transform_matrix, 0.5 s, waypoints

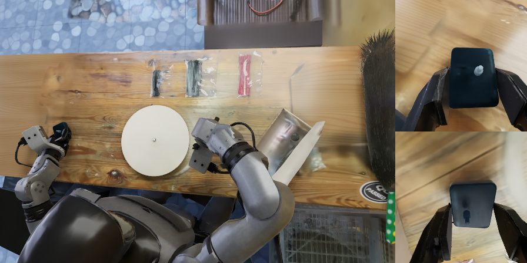R 250 -53 26, 0 0 -100, 9 100 0, 45. L 86 419 20, 52 55 -65, 73 -68 1, 47. Camera 221 -146 708, 5 22 -97, 39 -90 -19
right matrix: -0.996 0.088 -0.002 0.250 0.088 0.996 -0.002 -0.053 0.002 -0.002 -1.000 0.026; gripper: 0.045
left matrix: 0.439 0.733 0.520 0.086 0.479 -0.681 0.554 0.419 0.760 0.006 -0.650 0.020; gripper: 0.047

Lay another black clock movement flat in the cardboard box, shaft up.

right matrix: -0.983 0.182 -0.012 0.249 0.182 0.983 0.003 -0.060 0.012 0.001 -1.000 0.076; gripper: 0.030
left matrix: 0.437 0.736 0.517 0.085 0.478 -0.677 0.560 0.419 0.762 0.003 -0.648 0.054; gripper: 0.030
